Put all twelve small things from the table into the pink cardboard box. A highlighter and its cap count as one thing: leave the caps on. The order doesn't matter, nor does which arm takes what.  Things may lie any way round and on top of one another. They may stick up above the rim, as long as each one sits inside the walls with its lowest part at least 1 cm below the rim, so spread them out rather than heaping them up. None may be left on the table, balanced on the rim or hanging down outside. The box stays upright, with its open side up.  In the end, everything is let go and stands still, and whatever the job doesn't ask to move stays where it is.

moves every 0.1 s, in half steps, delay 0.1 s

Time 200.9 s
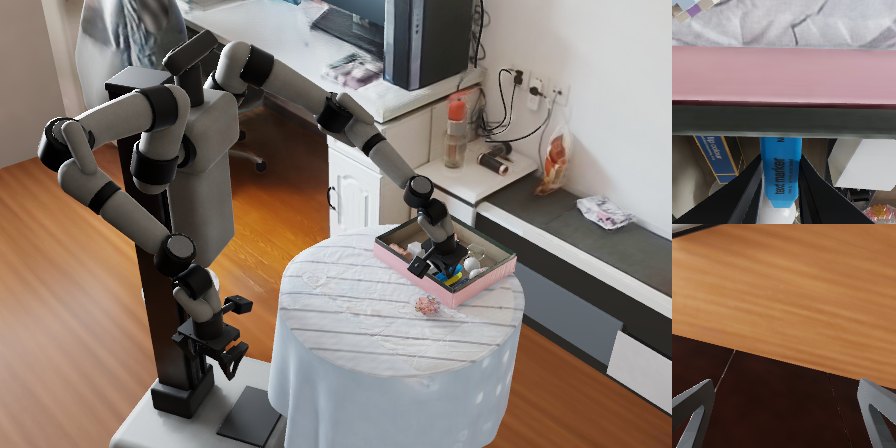C534 R441770525499600501583502444089e379670566 L572804638517597514436500577021e502711683

L497510493498502501514
L497506493497502499514
L497506493499502498509
L498506494
L497506497
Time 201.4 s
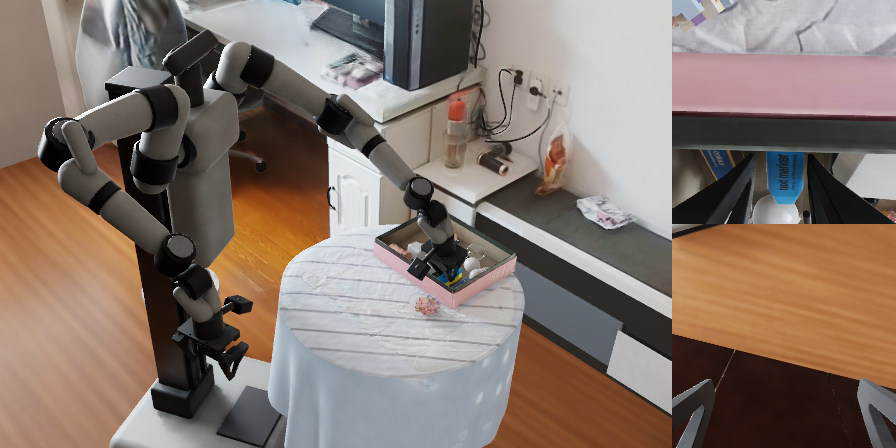C534 R441770525499600501583502444089e379670566 L572804638517598513436501577033e502711683

L497506497
L497506497
L497506497
L497506499
L497506499
L497506497
L497506499
L497506499
L497506497
L499504496
L499504496
L498504494
L497504497
L499504496
L494486496
L492466490
L489434487
L493412494
L485422484504504494511
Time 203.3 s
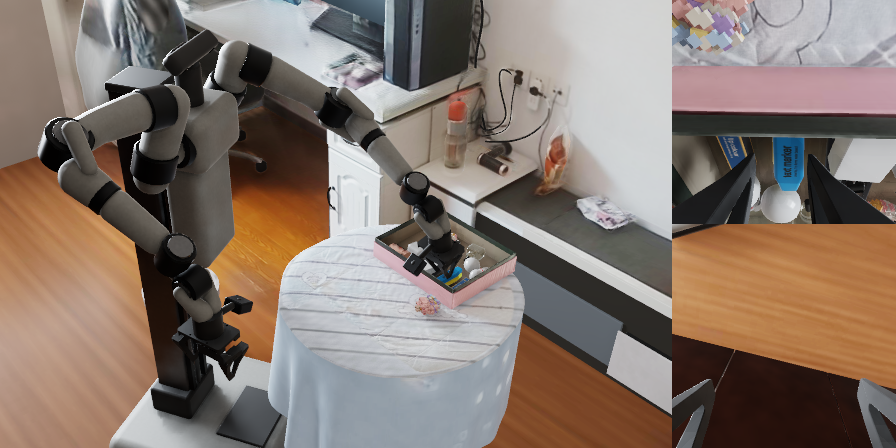C534 R441770525499600501583502444089e379670566 L569795634517598512438501578033e502707685

L478442472507508491511
L461472455507512491517
L458484446507514491512
L457496437507516491517
L460502434506516489512
